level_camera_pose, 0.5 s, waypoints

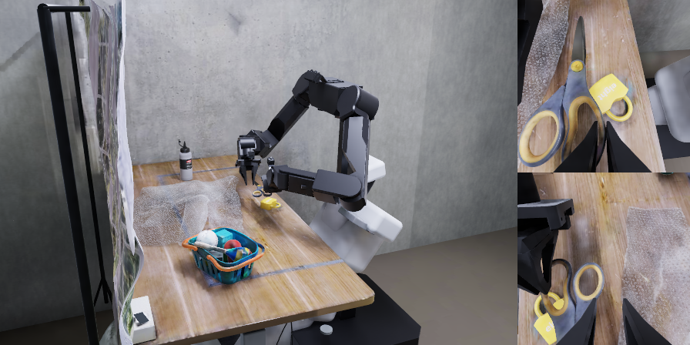R -37 687 1766, 9 79 -61, -98 -2 -18, 26. L 50 721 1758, -18 71 68, 97 -1 26, 8. Camera 824, 0 34 94, 100 0 0
R491672691509579439402498482026 L512680690482571568597499526008

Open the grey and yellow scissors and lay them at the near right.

R494680686511579439402499481026 L513680689482571568597499526000
